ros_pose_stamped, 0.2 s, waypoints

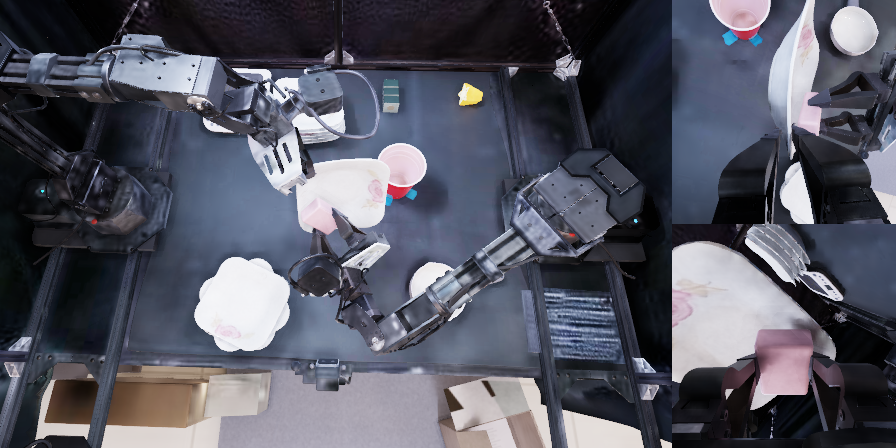R -81 9 195, 90 42 -14, -42 70 -58, 35. L -32 35 282, 5 -43 -90, -92 -38 13, 7. Camera -314 -22 805, 35 2 -94, 3 -100 -1
right_pose: {position: {x: -0.0814, y: 0.0088, z: 0.1950}, orientation: {x: -0.384, y: 0.650, z: -0.062, w: 0.653}}
right_gripper: {position: 0.0351}
left_pose: {position: {x: -0.0323, y: 0.0347, z: 0.2818}, orientation: {x: 0.818, y: -0.531, z: 0.141, w: 0.170}}
left_gripper: {position: 0.0074}

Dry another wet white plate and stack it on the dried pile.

right_pose: {position: {x: -0.0574, y: -0.0035, z: 0.1999}, orientation: {x: -0.382, y: 0.652, z: -0.068, w: 0.652}}
right_gripper: {position: 0.0000}
left_pose: {position: {x: -0.0325, y: 0.0348, z: 0.2818}, orientation: {x: 0.818, y: -0.532, z: 0.141, w: 0.170}}
left_gripper: {position: 0.0000}
